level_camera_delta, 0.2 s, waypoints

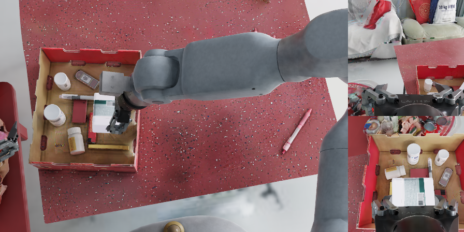R -155 1157 299, -43 90 1, 2 0 100, 81. L -385 1038 251, 5 56 82, 100 0 -6, 101. Camera 1279, 0 97 24, 100 0 0

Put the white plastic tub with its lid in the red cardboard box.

R504550501501502499484
